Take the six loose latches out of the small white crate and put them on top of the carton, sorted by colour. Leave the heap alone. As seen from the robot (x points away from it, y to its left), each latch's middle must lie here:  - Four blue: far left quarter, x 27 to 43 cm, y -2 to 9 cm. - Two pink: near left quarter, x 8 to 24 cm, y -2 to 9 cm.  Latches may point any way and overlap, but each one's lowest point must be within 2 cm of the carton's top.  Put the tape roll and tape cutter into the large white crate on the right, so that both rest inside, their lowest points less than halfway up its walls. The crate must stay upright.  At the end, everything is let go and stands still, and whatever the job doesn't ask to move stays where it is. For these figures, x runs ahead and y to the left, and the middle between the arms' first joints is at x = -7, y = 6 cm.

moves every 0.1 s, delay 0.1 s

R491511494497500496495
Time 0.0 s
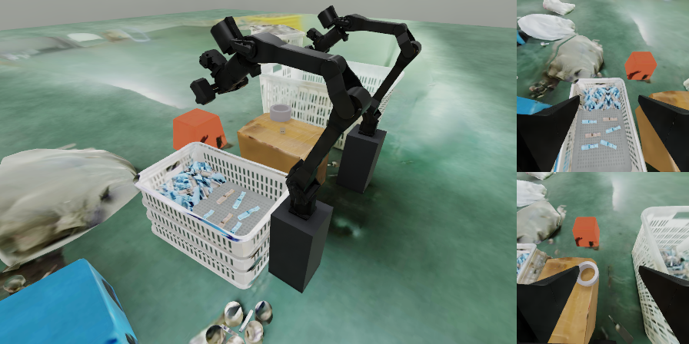C537 R553576564437567539554502584087 L464571439437563547558497581087

R482522490494501491495
R469537482489501485492
R461546477486501481495
R457553473485501479489
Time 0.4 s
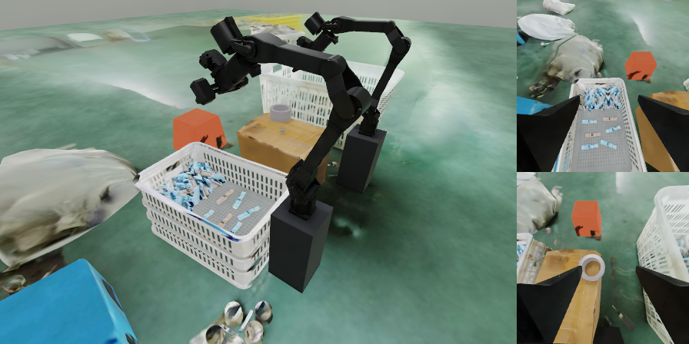C537 R542589557452582529554502584070 L464571439438563547558497582086

R458554474485502479500
R463557477486502480488
R466559479486501481500
R477550486489501485492
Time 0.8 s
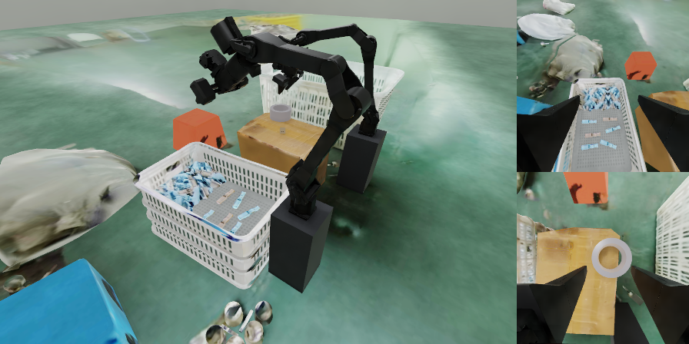C537 R528612547479597513557501582055 L464571439438563547558497582086

R485538491492501489500
R493518496497500495500
R497505499
hold
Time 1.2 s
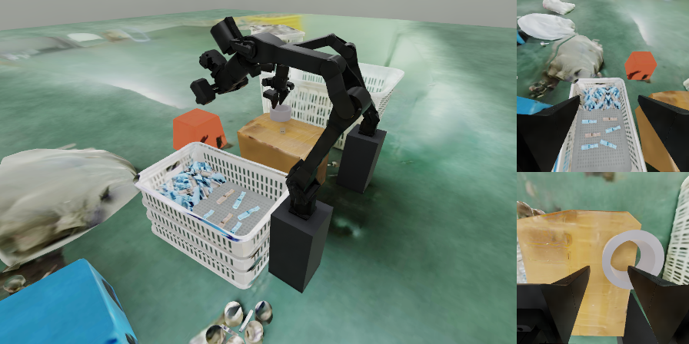C537 R524622544489599507557501582055 L464572439438563547558497582086

hold
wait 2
R495506504
R491514508500501501500
R494519505
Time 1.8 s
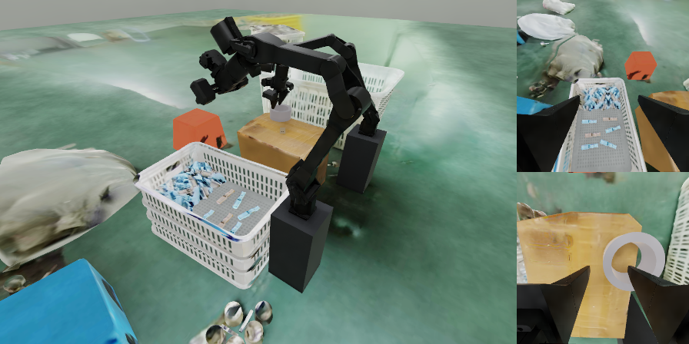C537 R523624545488599507558501581055 L464572439438563547558497582086

R498520502
R501519500
R500517500
R500510500500500500460
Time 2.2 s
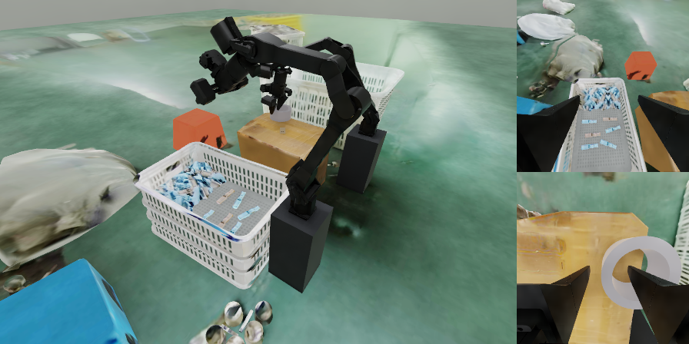C537 R522631546488599507558501581055 L464572439438563547558497582086

R500505499499500500460
R500501500499500500460
R500500500500500500480
R500501501500500500487
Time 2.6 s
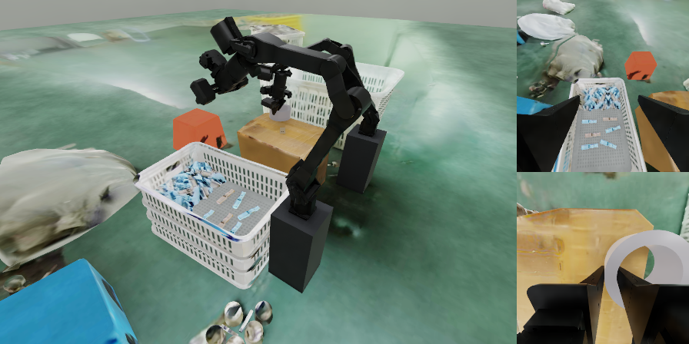C537 R522632546488599506558503581013 L464572439438563547558497582086

R500501499500500500487
R500501500500500499487
hold
hold
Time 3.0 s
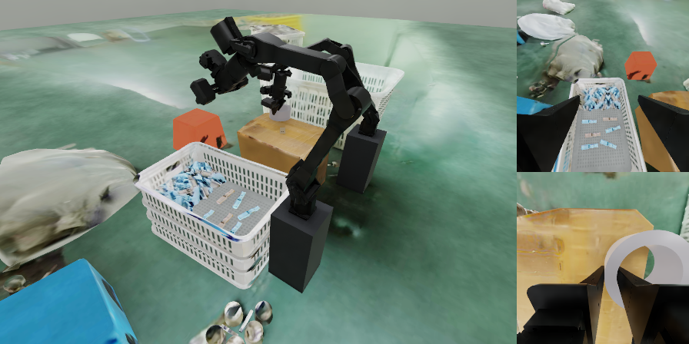C537 R522632546488599506558502581013 L464572439438563547558497582086

hold
hold
R502487501
R503472501
R516455506500505501490
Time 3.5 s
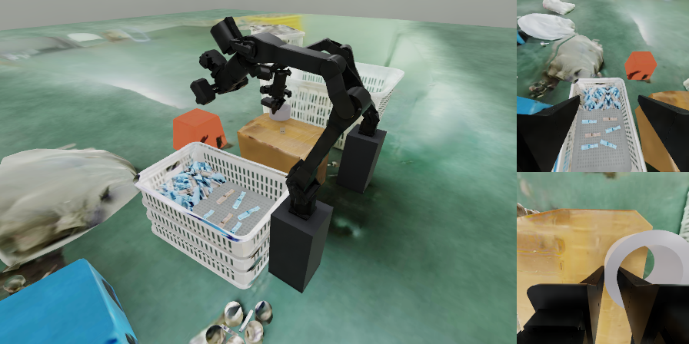C537 R523628546489599506558502581013 L464572439438563547558497582086

R530445510500509501490
R544450518500513501490
R551458524501515501490
R558473531501518500490
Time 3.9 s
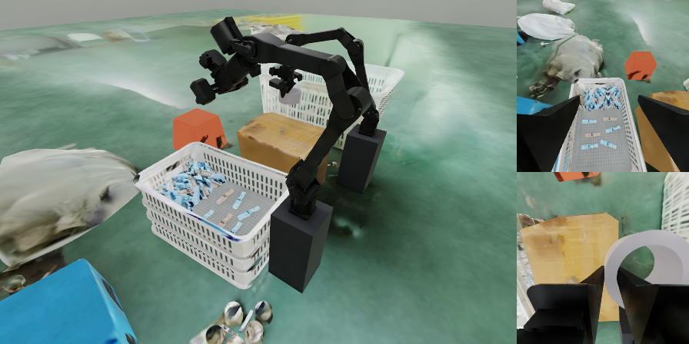C537 R538608552489599508570502571013 L464572439438563547558497582086

R560481533500519500490
R561488535500520500490
R561489535500520500490
R561490535500519500490
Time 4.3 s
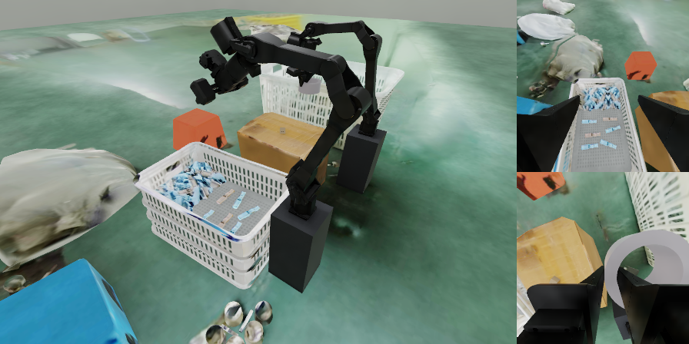C537 R561602566492599511587502549013 L464572439438563547558497582086

R562490535500519500490
R561491537500519500490
R560492538500519500490
R558493540503517501490
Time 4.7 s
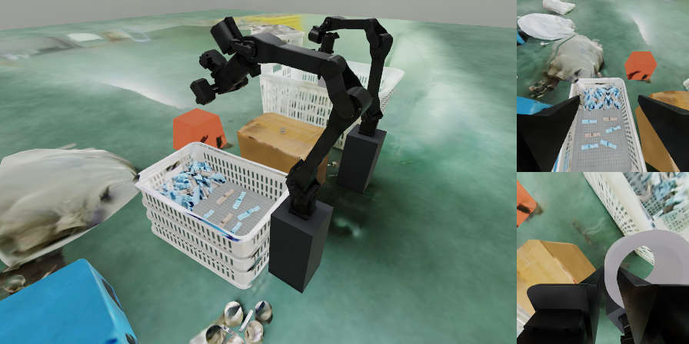C537 R586599581495599512597502524013 L464572439438563547558497582086

R558495541505516501490
R557496543506516501490
R555497545506515500490
R555497546507515500490
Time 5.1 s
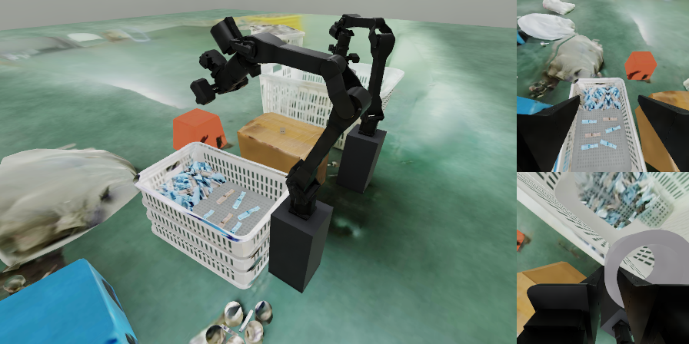C537 R608598598497598519600502502013 L464572439438563547558497582086

R555498546507515501490
R555500546507515500490
R555503546506515500490
R551513545507514500490
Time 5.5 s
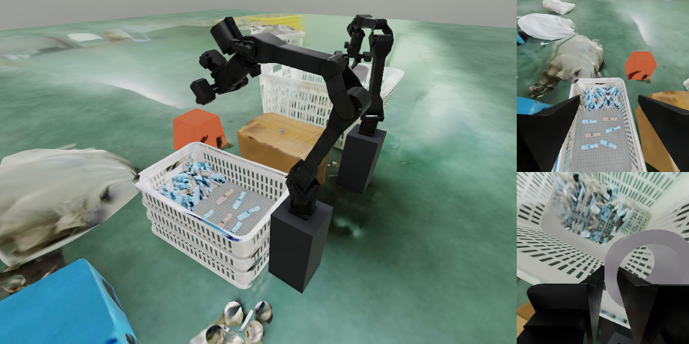C537 R629600617502596528598504482013 L464572439438563547558497582086

R550523543506514501490
R540541533497510502490
R530553524489505503490
R516557512486502503490
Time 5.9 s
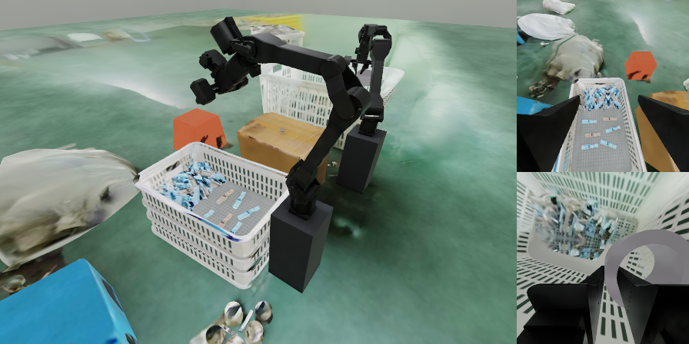C537 R646616630504597524594504467013 L464572439438563547558497582086

R509553506487502502490
R503529501493502501490
R500507501
R500496501
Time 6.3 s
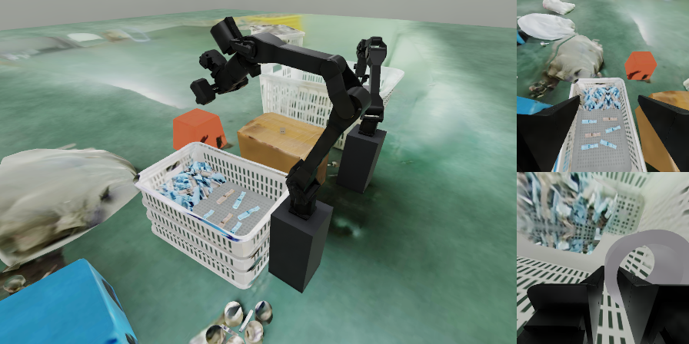C537 R648630631502599512594502465013 L464572439438563547558497582086

R500497501
hold
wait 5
R500513500
R500526501
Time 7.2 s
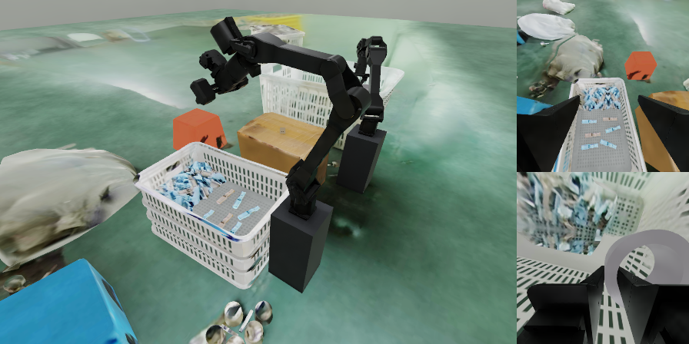C537 R648630631502599513594502465013 L464572439438563547558497582086

R501547500
R501559499
R500567499
R500568499
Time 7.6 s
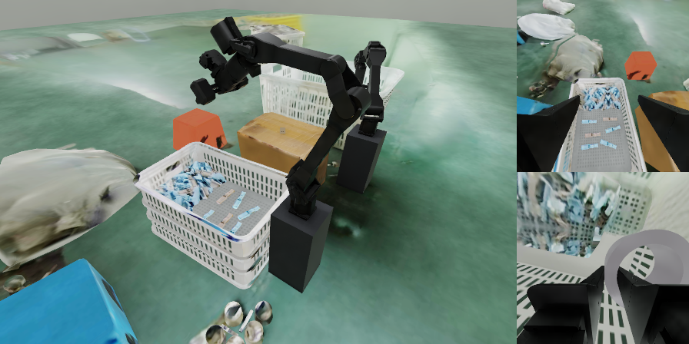C537 R647652630502599513594502465013 L464572439438563547558497582086

R501567500
R500568499
R501567500
R500567499
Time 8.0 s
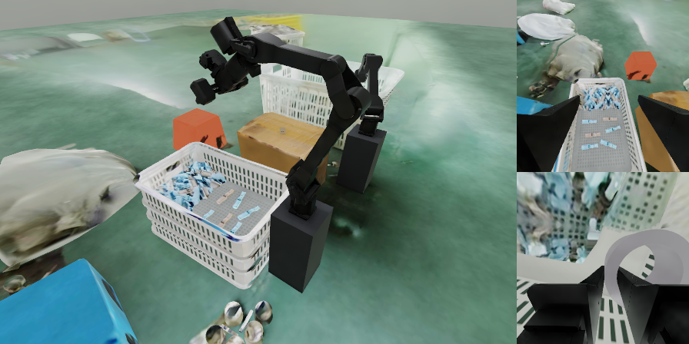C537 R647679630502599513594502465013 L464572439438563547558497582086

R501558500
R501550500
R500534500
R501523500
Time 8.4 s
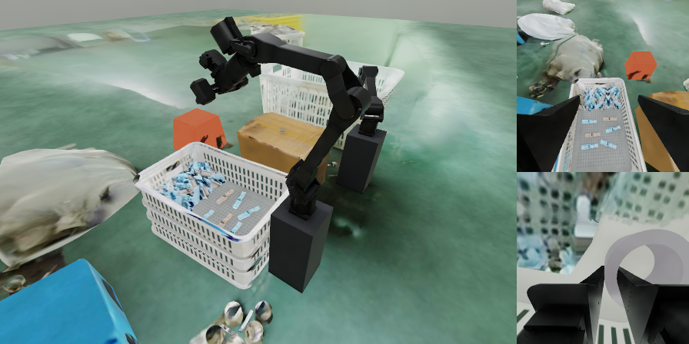C537 R647699629502599513594502465013 L464572439438563547558497582086

R501511499500500500527
R501504500500500500527
R501501499499500500524
hold
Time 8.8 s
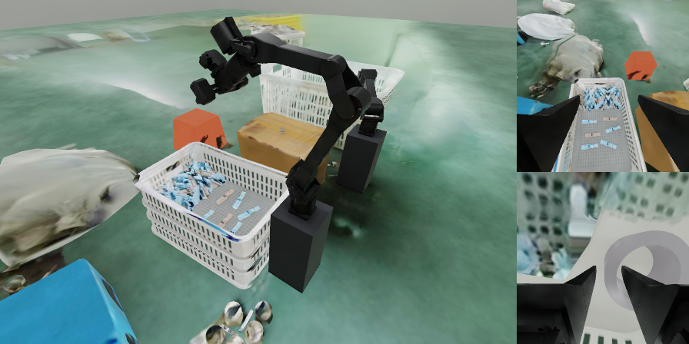C537 R647701629502599513594502465041 L464572439438563547558497582086

hold
R500502498
hold
hold
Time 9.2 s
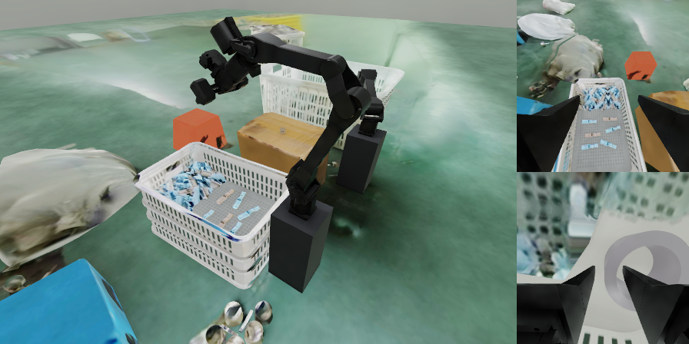C537 R647702629502599513594502465040 L464572439438563547558497582086

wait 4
R500485500
R500469500
R500448501
R500435500
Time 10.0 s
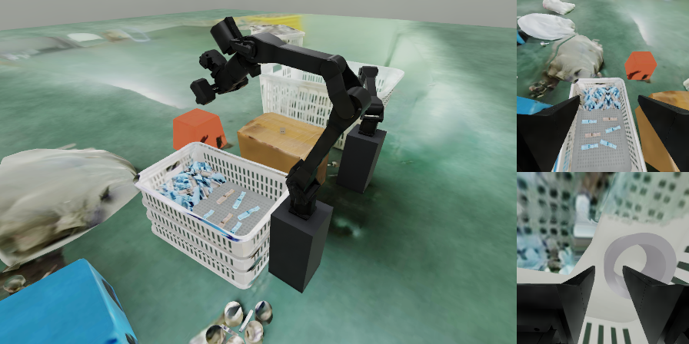C537 R647691629502599513594502465040 L464572439438563547558497582086

R500428500
R499427500
R500428499
R500427500
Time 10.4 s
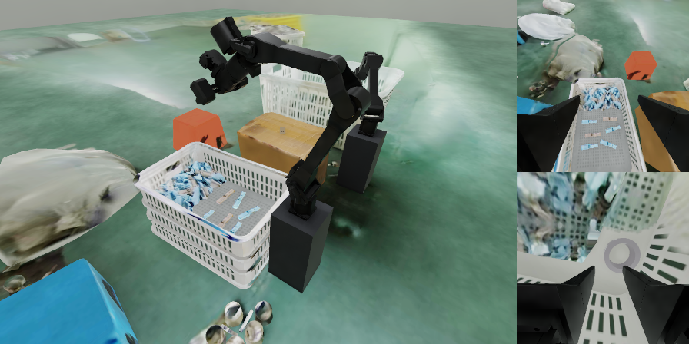C537 R648662630502599512594502465040 L464572439438563547558497582086

R500427500501500500500
R499426501503500500500
R497428498506500499500
R494428496509500498500
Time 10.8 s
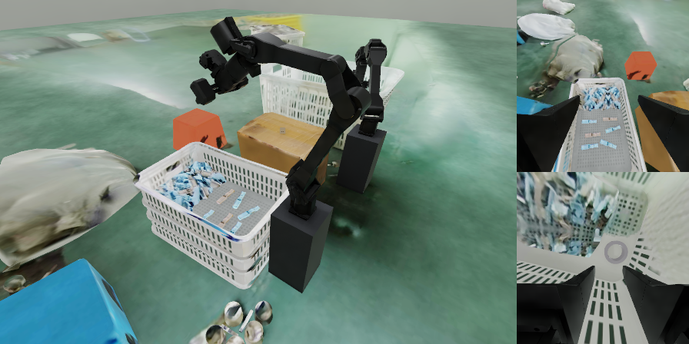C537 R648632631503599516594503465040 L464572439438563547558497582086

R485433487509499498500
R477436478509500498500
R466452465503499499500
R458465457498497500500
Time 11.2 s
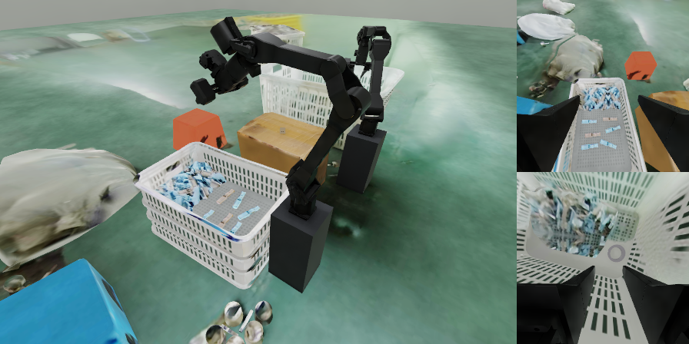C537 R639607624505596527594504466040 L464572439438563547558497582086

R452482450495496501505
R451491448495496501505
R449499447495496501505
R450500447495496500500
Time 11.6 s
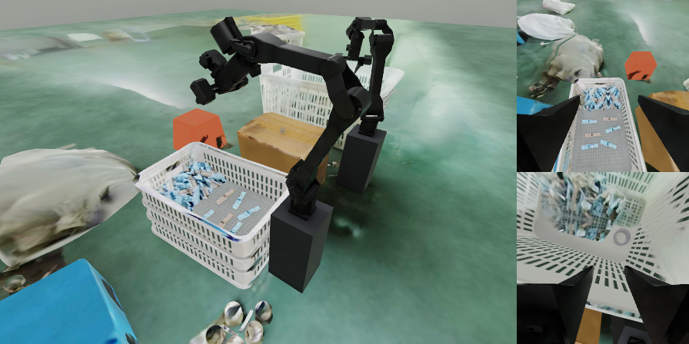C537 R620601603503598521596503472045 L464572439438563547558497582086

R450502447495496500500
R450502448495497501500
R449504449496497501500
R448505449498497500500
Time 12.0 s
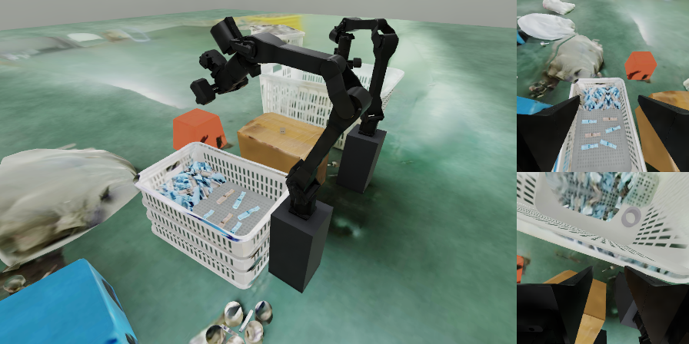C537 R600601582502599515597501477045 L464572439438563547558497582086

R449507450499497500505
R448507451500496500505
R447508451500496500500
R447509451500496500500
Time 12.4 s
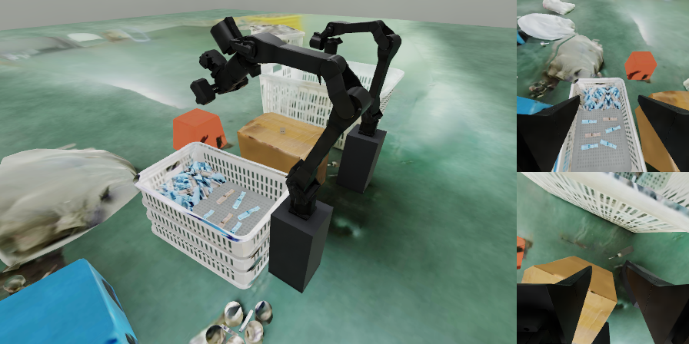C537 R579604561503599515598500482049 L464572439438563547558497582086

R447509452500497500500
R447509453500497500500
R447509452500497500500
R446509452500496500500
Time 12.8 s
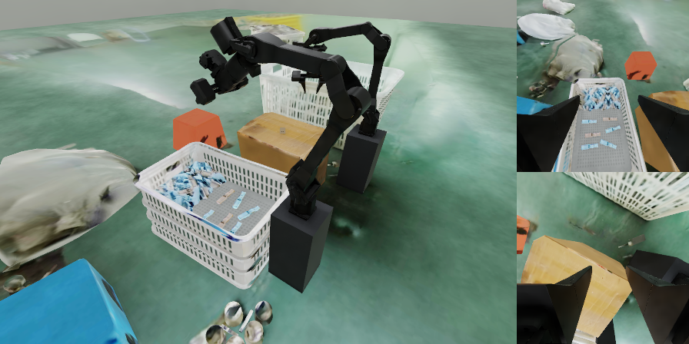C537 R558608542503599516599499487049 L464572439438563547558497582086

R447512452500496500505
R447514453501496500505
R451527457500498500505
R455537462500498500500
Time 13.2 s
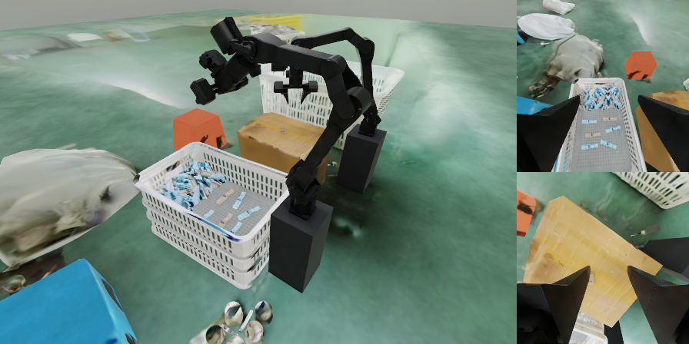C537 R538615523503598517600499492054 L464572439438563547558497582086

R470538475
R481532485
R492518495
R498506497
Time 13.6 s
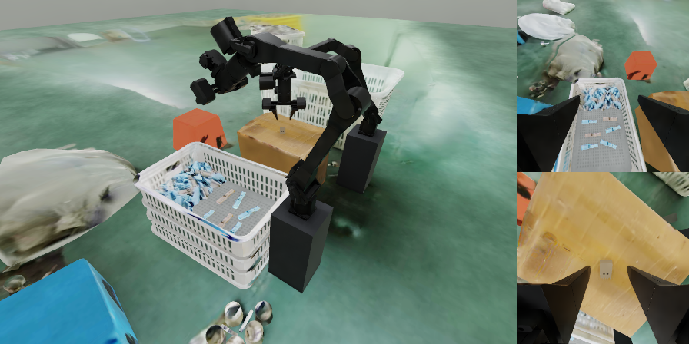C537 R529628516502598517600499493054 L464572439438563547558497582086

hold
hold
hold
hold
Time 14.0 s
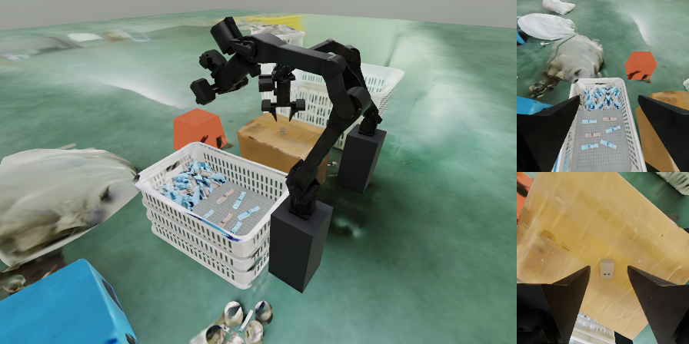C537 R529628516503598517600498493054 L464571439438563547558497582086

R500508496500498500496
R499516493500497501500
R499519494500497501494
R500519496
R501516499
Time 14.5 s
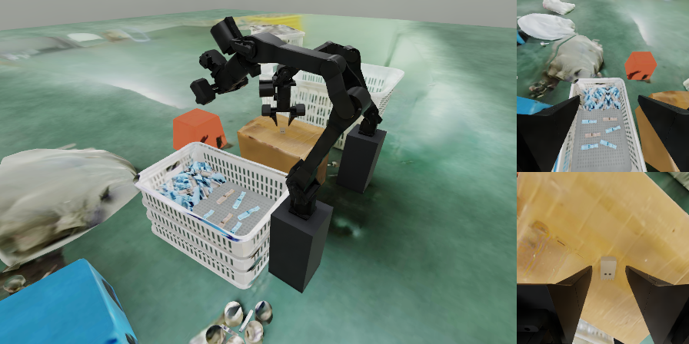C537 R529635514501598517600499496048 L464571439438563547558497582086

R500513500
R500507500500500500461
R500504499500500500461
R500501500500500500476
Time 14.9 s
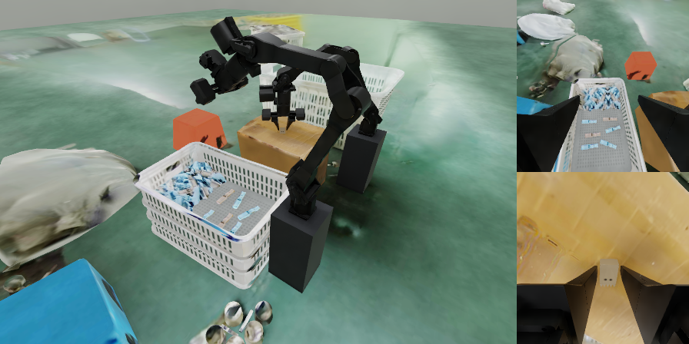C537 R529638514501598517600500496022 L464571439438563547558497582086

R501501500500500499488
R500501499500500499488
R500501500500500500488
hold
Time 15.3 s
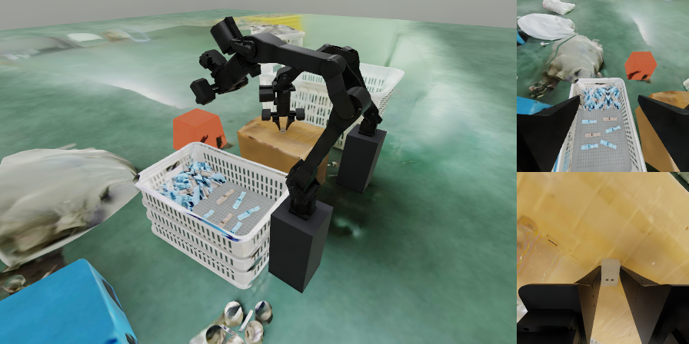C537 R529638514501598517600499496021 L464571439438563547558497582086

hold
hold
hold
R501486501
R502472501
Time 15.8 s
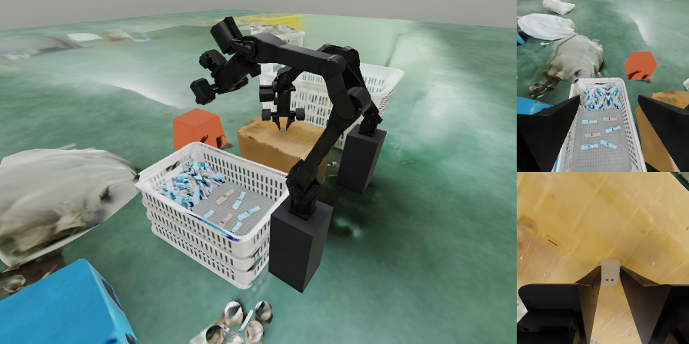C537 R529637514501598517600500496021 L464571439438563547558497582086

R512453510500501500490
R522442519500503500490
R533447532500504501490
R541456539500504501490
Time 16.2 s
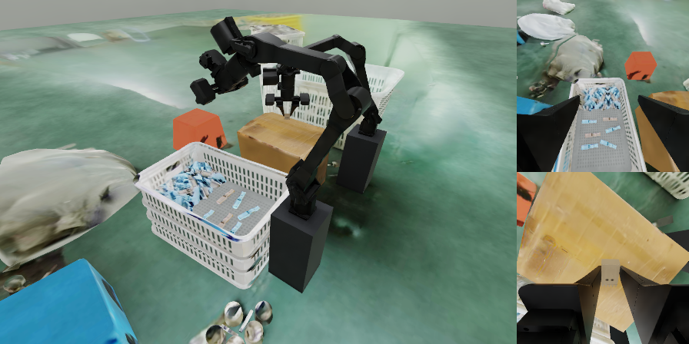C537 R537617521503599517600499492021 L464572439438563547558497582086

R547471546500504500490
R548479549500505500490
R551485551500505500490
R549486551500505501490
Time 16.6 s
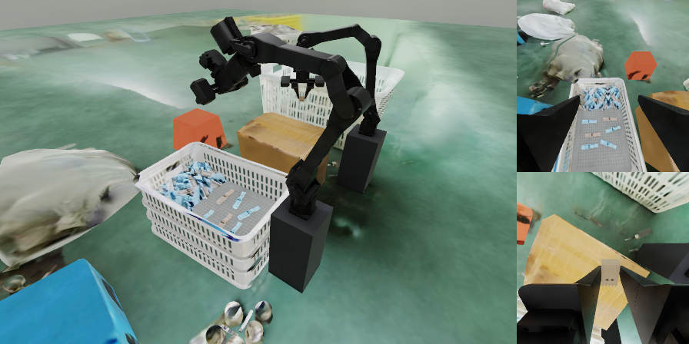C537 R555607540503599516599499486021 L464572439438563547558497582086

R549487550500505500490
R549486550500504500490
R550487551500504500490
R550486551500505501490
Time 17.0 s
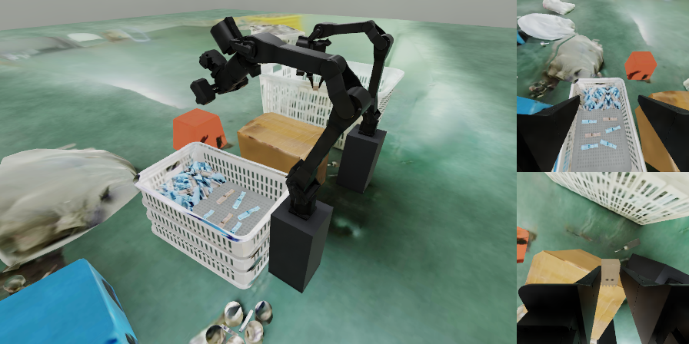C537 R575602561504599514598499479021 L464572439438563547558497582086

R550488551500505501490
R549489551501504500490
R549492552502505500490
R549493552503506500490
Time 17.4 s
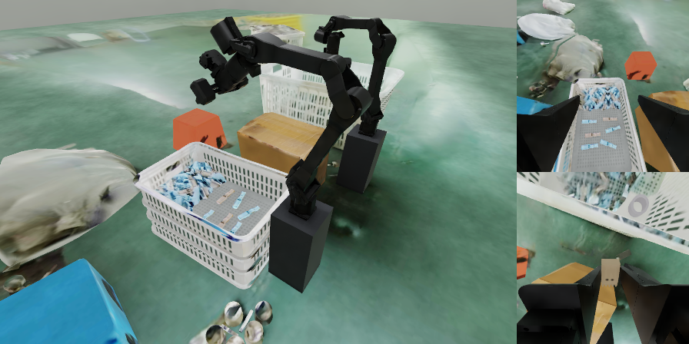C537 R594598582504599514596500473021 L464572439438563547558497582086

R549495553503506500490
R550497553503506500490
R550501553503506500490
R549503552503506500490
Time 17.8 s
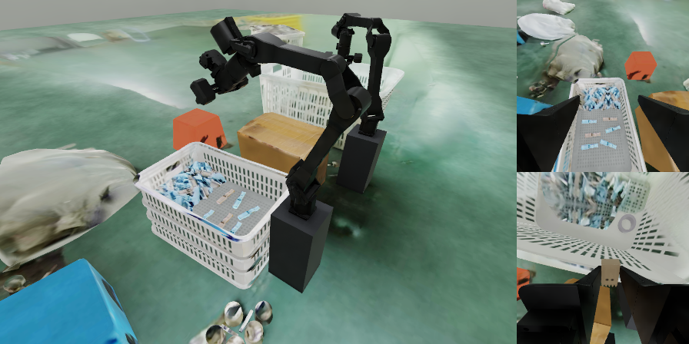C537 R614598603505598517593502464021 L464572439438563547558497582086

R547514550502506500490
R546524548501505500490
R532545532498503501490
R519559517497501501490
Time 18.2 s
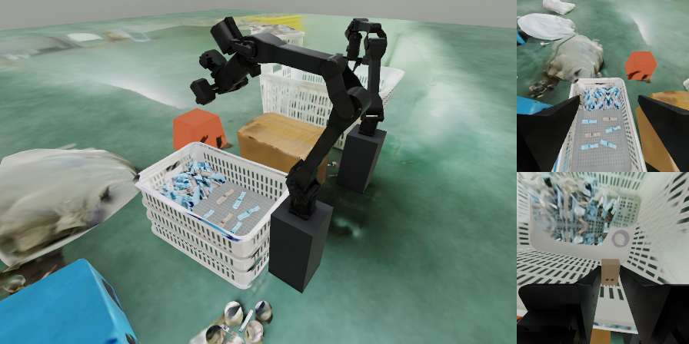C537 R631609621506598517591502458021 L464572439438563547558497582086

R506570506496500500490
R504570502497501500490
R501571500
R500571500
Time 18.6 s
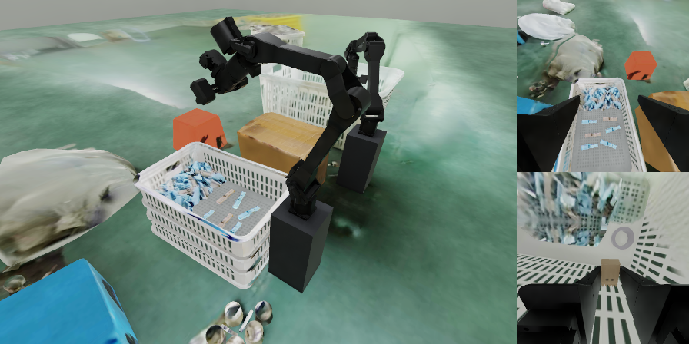C537 R632638622505599512590501457021 L464572439438563547558497582086

R500571500
R500571500
R501571500
R501571500
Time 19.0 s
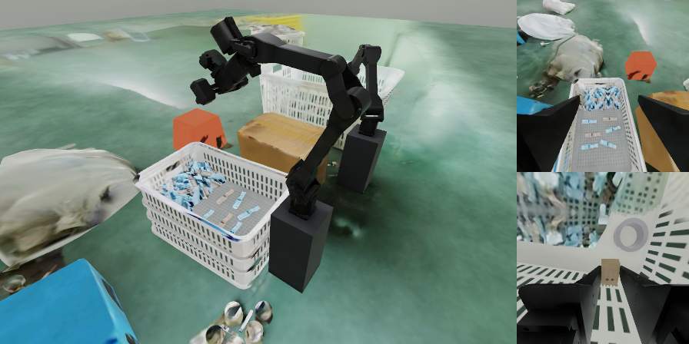C537 R632667621505599512590501457021 L464572439438563547558497582086

R500571500
R500570501
R501563502
R500556501
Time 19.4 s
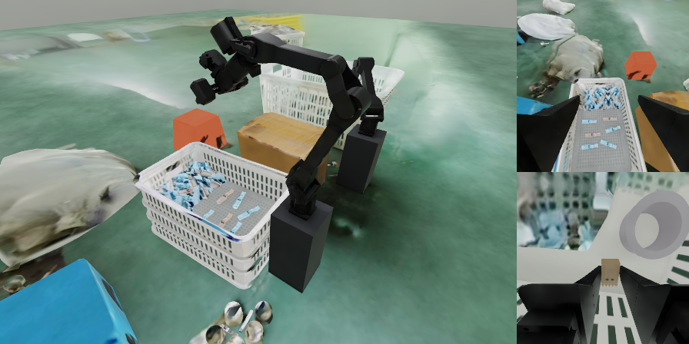C537 R632696619505599511590501457021 L464572439438563547558497582086

R501538502
R500524502
R500510502501500500519
R500503502501500500519
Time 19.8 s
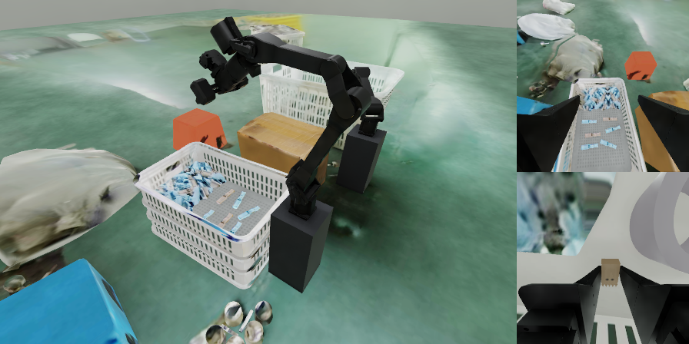C537 R632708619505599512590501457024 L464572439438563547558497582086

R501500501500500500515
hold
R500498502
R500498503
